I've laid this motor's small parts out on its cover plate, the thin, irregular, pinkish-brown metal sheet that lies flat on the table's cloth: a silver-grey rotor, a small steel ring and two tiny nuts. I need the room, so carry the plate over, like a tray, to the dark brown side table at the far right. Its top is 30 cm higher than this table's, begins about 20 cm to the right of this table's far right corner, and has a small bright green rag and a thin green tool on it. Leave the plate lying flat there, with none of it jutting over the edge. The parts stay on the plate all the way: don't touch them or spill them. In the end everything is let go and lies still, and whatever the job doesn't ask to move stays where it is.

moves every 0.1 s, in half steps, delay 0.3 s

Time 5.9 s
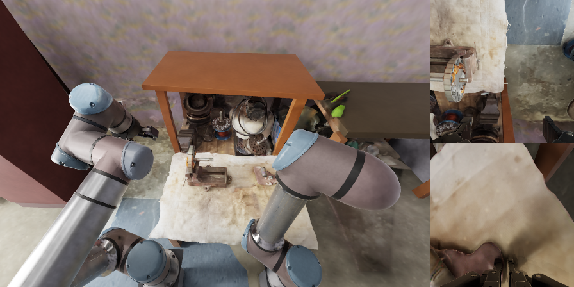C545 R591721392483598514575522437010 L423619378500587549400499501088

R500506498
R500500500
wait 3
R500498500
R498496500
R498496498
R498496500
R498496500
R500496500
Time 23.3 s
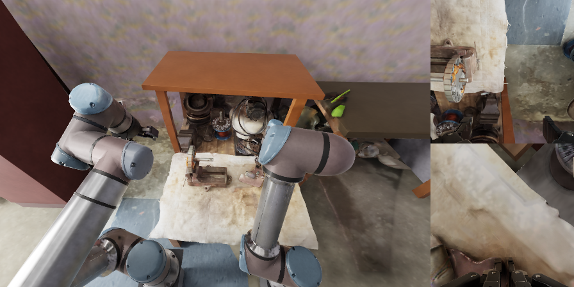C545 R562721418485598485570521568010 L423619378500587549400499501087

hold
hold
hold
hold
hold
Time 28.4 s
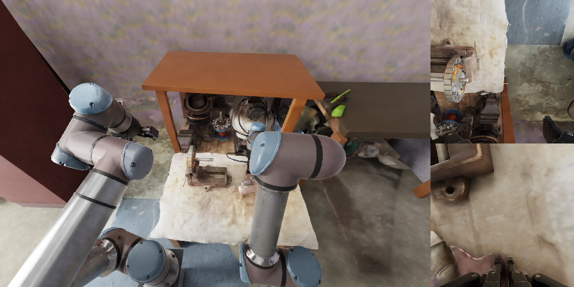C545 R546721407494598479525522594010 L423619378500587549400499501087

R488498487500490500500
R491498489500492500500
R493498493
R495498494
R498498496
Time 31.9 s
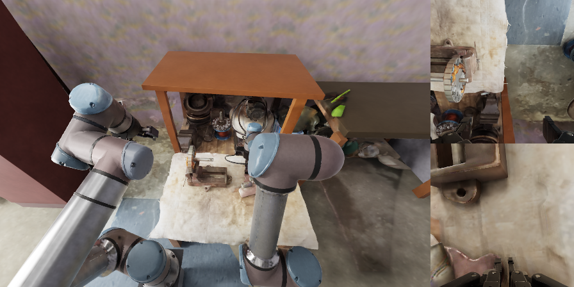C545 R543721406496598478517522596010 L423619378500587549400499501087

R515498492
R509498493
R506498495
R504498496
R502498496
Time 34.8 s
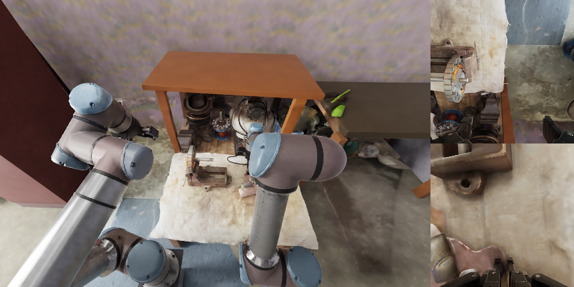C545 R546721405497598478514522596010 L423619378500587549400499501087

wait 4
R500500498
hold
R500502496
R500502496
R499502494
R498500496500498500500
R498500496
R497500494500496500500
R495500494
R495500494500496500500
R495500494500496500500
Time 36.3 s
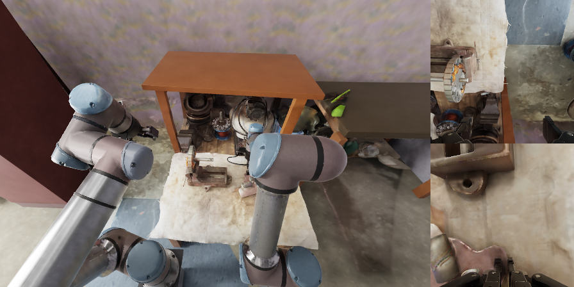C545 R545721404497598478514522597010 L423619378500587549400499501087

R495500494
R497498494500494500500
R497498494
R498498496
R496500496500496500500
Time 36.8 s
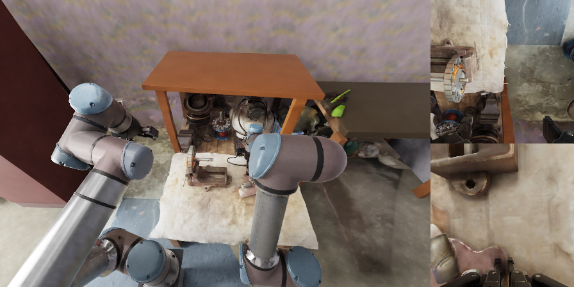C545 R545721404497598478512522597010 L423619378500587549400499501087

R496500496
R495500494500496500500
R495500494
R495500494500494500500
R495500494
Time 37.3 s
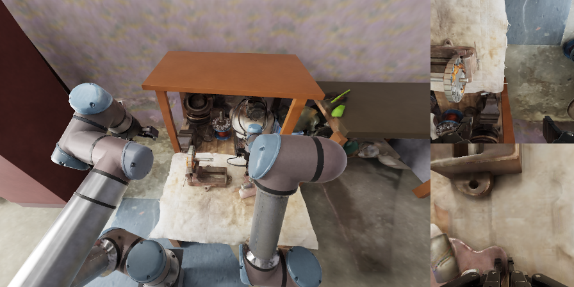C545 R544721403498598478510522597010 L423619378500587549400499501087

R495498494
R497498494500496500500
R497498494
R497500494500496500500
R495500494
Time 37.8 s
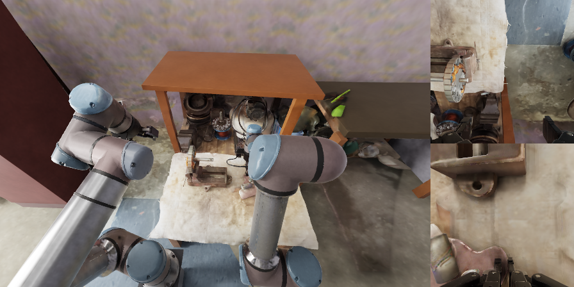C545 R544721403498598478508522597010 L423619378500587549400499501087

R496500496500494500500
R496500496
R496500496
R497500494500494500500
R497498494
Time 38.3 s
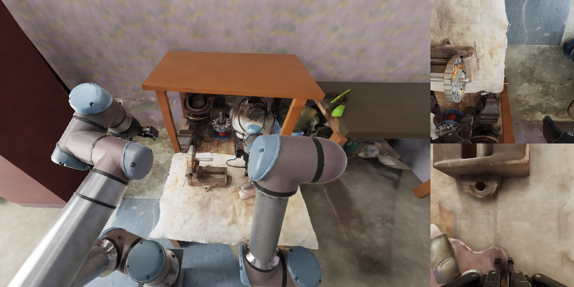C545 R543721402499598478506522597010 L423619378500587549400499501087

R497498494
R497498494
R497500494500496500500
R498500496
R498500496
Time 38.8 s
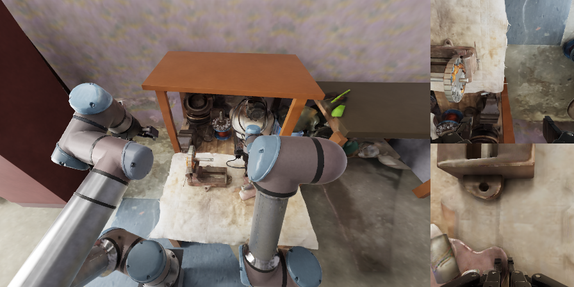C545 R543721401499598478504522598010 L423619378500587549400499501087

hold
hold
hold
hold
hold
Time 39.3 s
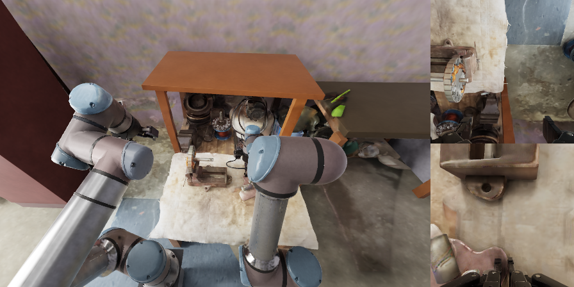C545 R542721401499598478502522598010 L423619378500587549400499501087

hold
R500500500504500500500
R500500500508500499500
R500500500510500499500
R500502500514500498500
R500502500514500500500
R500502500514500500500
R500502500512500501500
R500500500508500501500
hold
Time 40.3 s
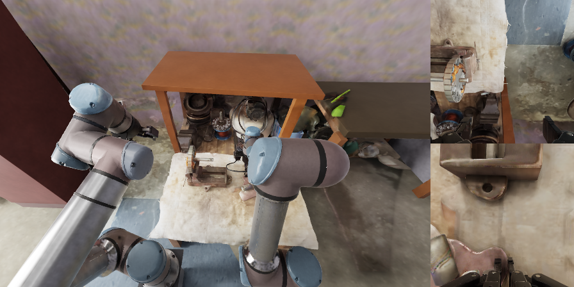C545 R542721401500599484502516599010 L423619378500587549400499501087

hold
R502502500
hold
hold
hold
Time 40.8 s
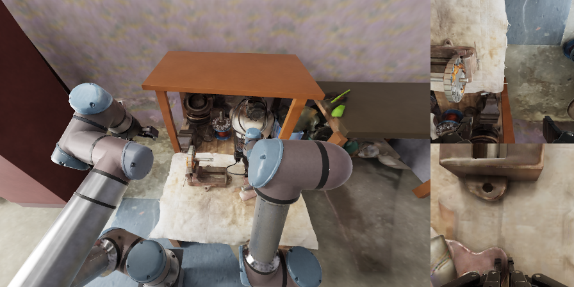C545 R542721401500599488502512599010 L423619378500587549400499501087

hold
hold
R498502500
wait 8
R498502498500498500500
R496502496500496500500
R495502494500494500500
R493500493500492500500
R495500492500494500500
R493500491
R493500489498494500500
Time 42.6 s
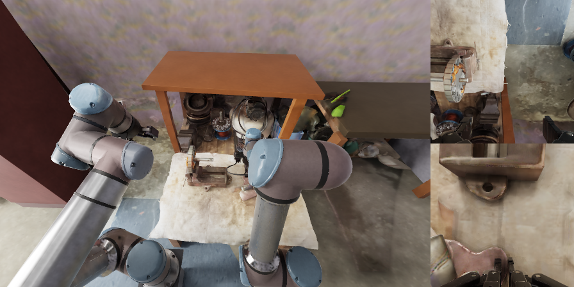C545 R542721401500599488500512599010 L423619378500587549400499501087

R495500491
R495500491
R495500491500494500500
R495500491
R495500491
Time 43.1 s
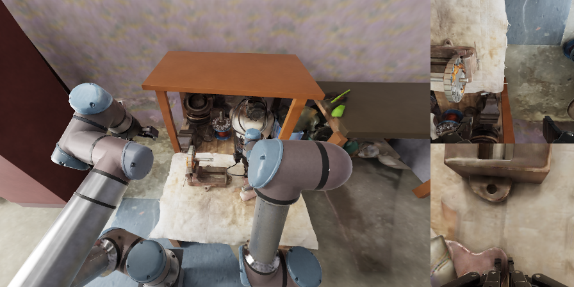C545 R541721400500599488498512599010 L423619378500587549400499501087

R495500491500494500500
R495500491
R495500491500494500500
R495500491500494498500
R495500492
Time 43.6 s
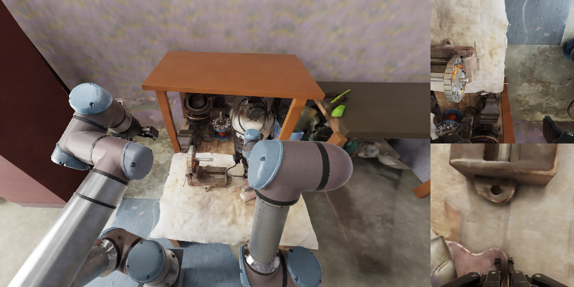C545 R541721399500599488495512599010 L423619378500587549400499501087

R497500492
R497500494
R497500494
R497500494
R498500496
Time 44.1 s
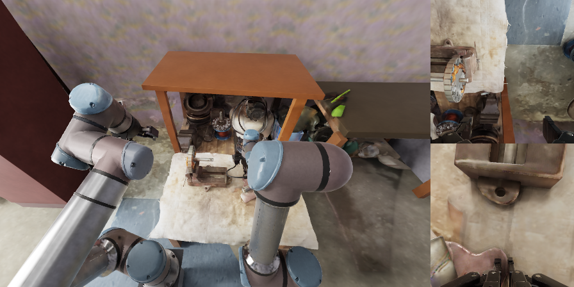C545 R540721398501599488493512599010 L423619378500587549400499501087

R498500496
R500500496
R500498496
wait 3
R500500498
hold
hold
R500502498
hold
hold
R498502500
R498502502
R498502504
R499502506
R499502506
R499502506
R499502506
R498500504
R498500504
hold
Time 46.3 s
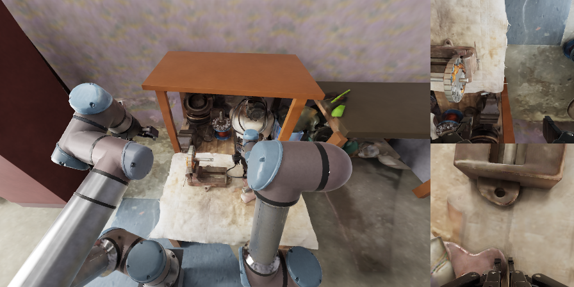C545 R540721399501599488493512599010 L423619378500587549400499501087

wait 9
R498494500
R498488502
R498472502500508500500
R496456502500514500500
R490438499502538498500
R483424494503560494500
R474422481505592491500
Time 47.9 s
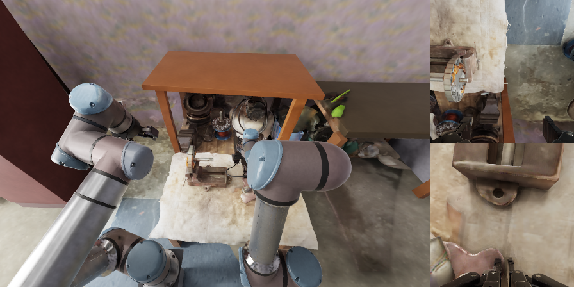C545 R540720399501599487494513599010 L423619378500587549400499501087

R464422468507618489500
R460436450507638487495
R459450436507650487495
R457464422507656487494
R458474416505658489490
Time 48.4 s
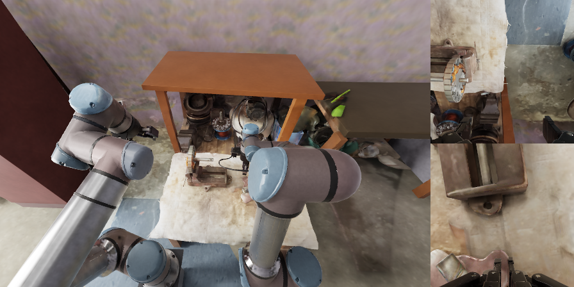C545 R537709397500599489536510593010 L423619378500587549400499501087

R462482410505660489495
R463490408505660489500
R469498403505662491500
R475504400505662491500
R478510398503662494500
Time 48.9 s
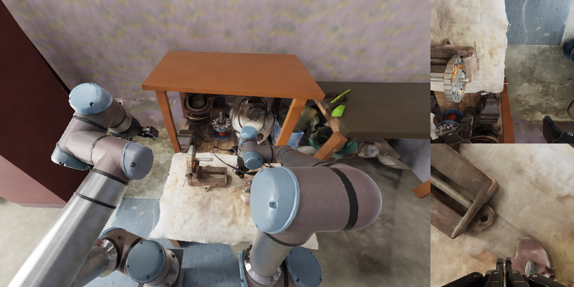C545 R531705385499600492593504537002 L423619378500587549400499501087

R482514395504662496500
R485522403504654496500
R490528409504644496500
R496542428504620498490
R500552446502600498498
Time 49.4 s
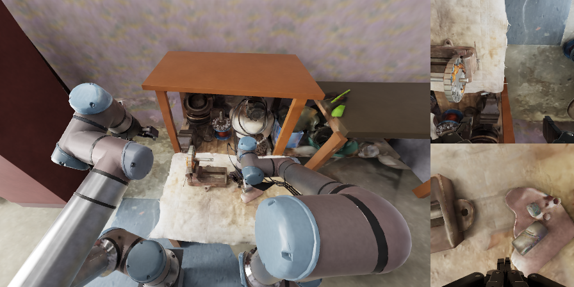C545 R527706370498600495589500455002 L423619378500587549400499501087

R506558463502574498498
R507560477502556500498
R508550485502540500500
R507540491500526500500
R506526495500516500500
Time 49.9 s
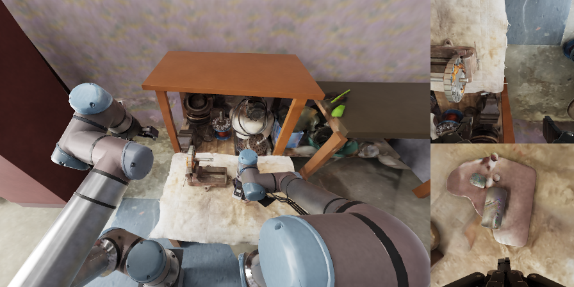C545 R527713361497600498552500415000 L423619378500587549400499501087

R502514498500510500500
R502508498
hold
hold
hold
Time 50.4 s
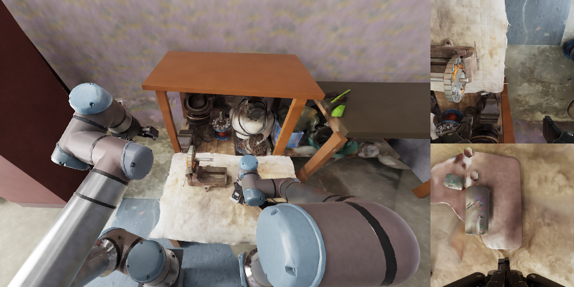C545 R528718360497600498543500409000 L423619378500587549400499501087

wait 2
R500502500
R502502500
R502504500
R502506500500498500500
R502506500
R504508500
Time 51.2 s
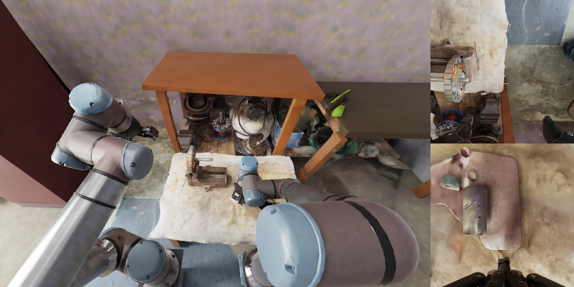C545 R528718360497600499542500409000 L423619378500587549400499501087

R504508500
R504506500
R502506500
R500506500
R500508500
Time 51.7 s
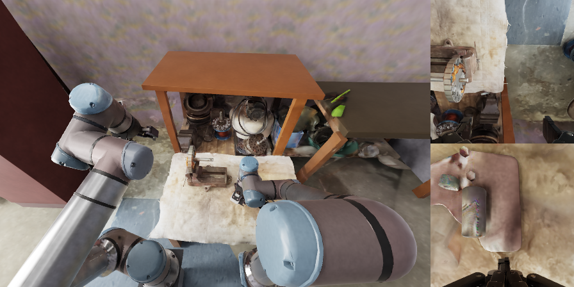C545 R528719360497600499542500409000 L423619378500587549400499501087

R500506500
R500508500
R500506500
R500506500
R500506500
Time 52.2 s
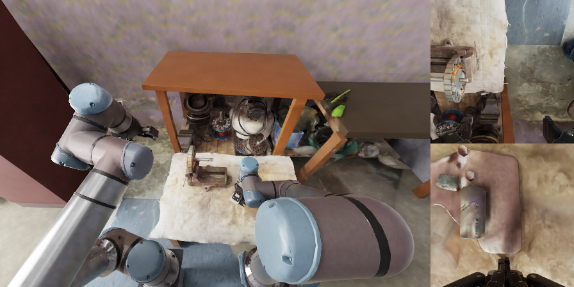C545 R528720360497600499542500409000 L423619378500587549400499501087

R500506500
R500506500
R500504500
hold
R500504500
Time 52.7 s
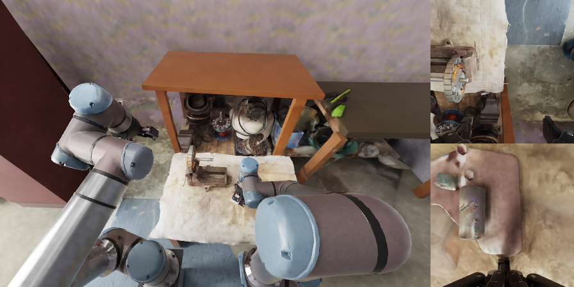C545 R528721360497600499542500409000 L423619378500587549400499501087

hold
hold
R500504500
hold
hold
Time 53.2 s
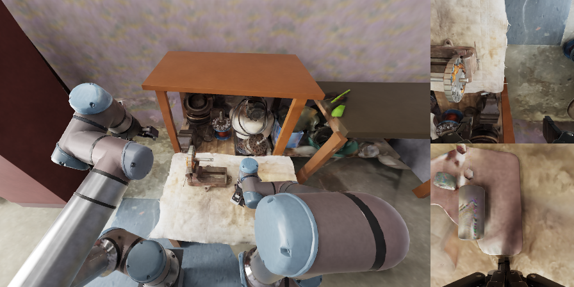C545 R528722360497600499542500409000 L423619378500587549400499501087

R500500500
hold
R500498500
R500496500
R500494500
R500494500
R500494500
R502494502
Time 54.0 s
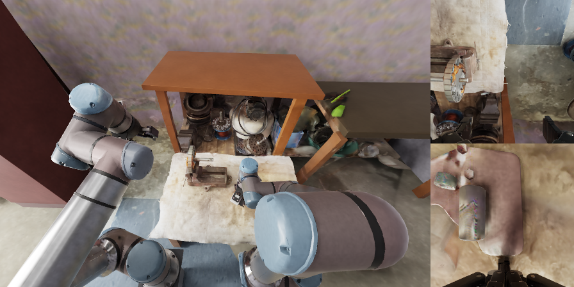C545 R528722360497600499542500409000 L423619378500587549400499501087

R505496506
R507500505
R507502505502498500500
R509504505502496498500
R508506503502494498500
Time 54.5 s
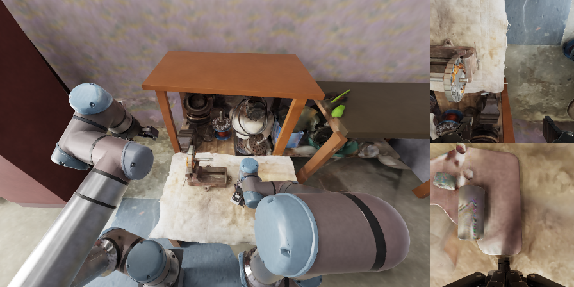C545 R529721360497600498542500409000 L423619378500587549400499501087

R510508499500492498500
R512508497500490500500
R511508495500490500500
R511508495500488500500
R511508495500488500500
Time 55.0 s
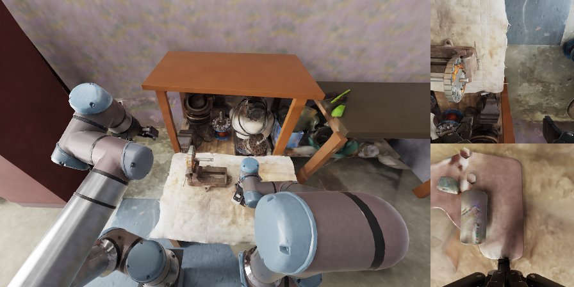C545 R530721360498600499545500411000 L423619378500587549400499501087

R513506492498488500500
R513506492498486500500
R511506493498490500500
R511506493498490498500
R513508492498488498500
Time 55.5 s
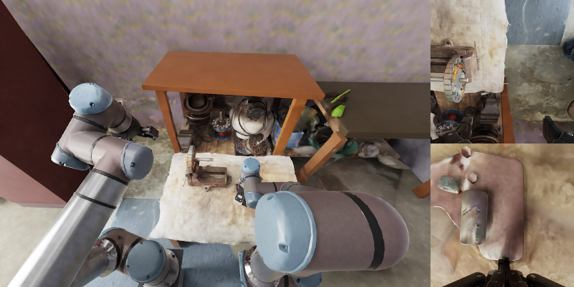C545 R531722361497600500549501413000 L423619378500587549400499501087

R513508492498490498500
R513506492498490498500
R513508492498488500500
R513508492498490500500
R513508492498490500500
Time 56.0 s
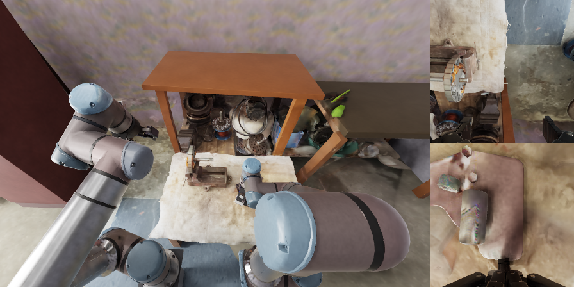C545 R532722360497600499553501415000 L423619378500587549400499501087

R515508492500488500500
R513508492500488500500
R513506492500488498500
R513506492498490498500
R500500500500500500500
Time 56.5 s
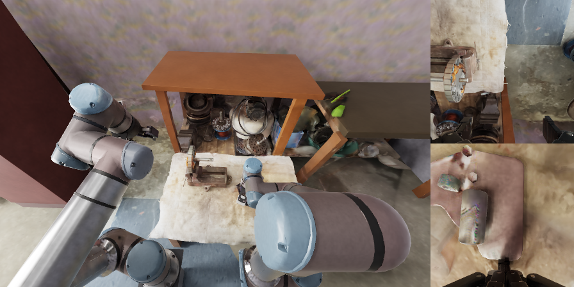C545 R533722360497600499556501417000 L423619378500587549400499501087

R500500500
R498498500
R488498501
R488498499
R488498499
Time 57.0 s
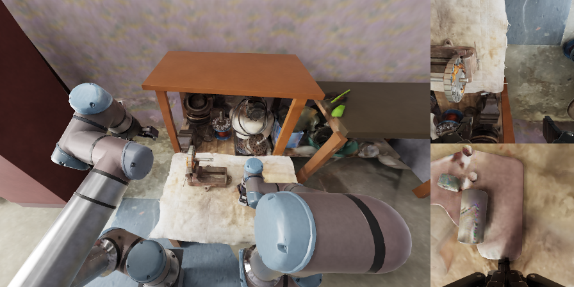C545 R534722360497600499557501418000 L423619378500587549400499501087

R492500501
R494500501
hold
hold
hold
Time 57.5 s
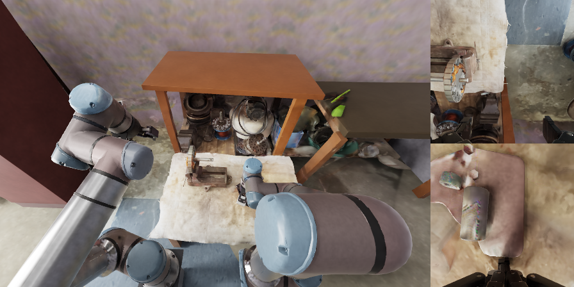C545 R533721360497600500556501417000 L423619378500587549400499501087

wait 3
R502500502
R504500502500498500500
R506500501
R506500501500496500500
R508500503
R506500501
R508500501500496500500
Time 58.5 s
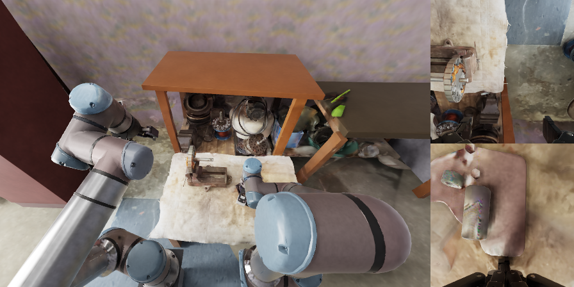C545 R533721360497600500557501418000 L423619378500587549400499501087

R508500503
R506500501
R506500501500496500500
R506500501
R506500501500496500500
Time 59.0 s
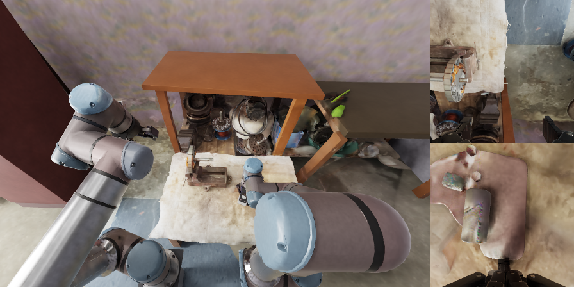C545 R534721361497600500559501419000 L423619378500587549400499501087

R508500503
R508500503500494500500
R508500501
R508500501
R508500501
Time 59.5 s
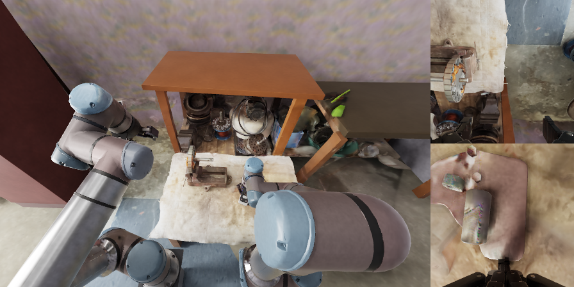C545 R534721361497600500560501420000 L423619378500587549400499501087

R506500501500496500500
R506500501
R508500501
R506500501500496500500
R508500501
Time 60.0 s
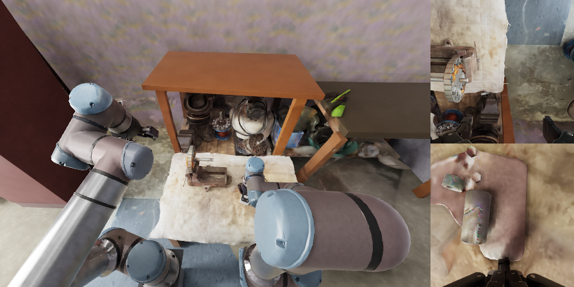C545 R535721361497600500562502422000 L423619378500587549400499501087

R508500501500496500500
R508500501
R508500501500496500500
R508500501
R506500501500496500500
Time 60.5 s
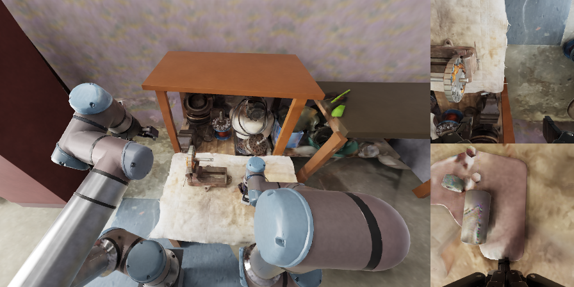C545 R536721362497600500563502423000 L423619378500587549400499501087

R506500501
R508500501500494500500
R506500501
R506500501
R504500500
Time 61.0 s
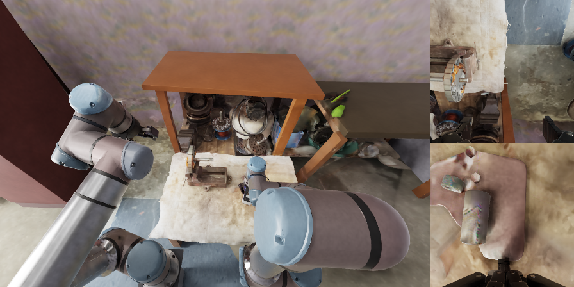C545 R537721362497600500565502424000 L423619378500587549400499501087

hold
hold
hold
R504500500
R504500502500498500500
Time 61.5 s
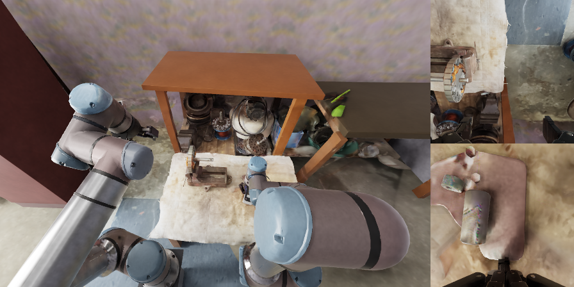C545 R538721362497600500566502425000 L423619378500587549400499501087

R504500502
R506500501500494500500
R506500501500494500500
R506500501500494500500
R506500501500494500500
R506500501500494500500
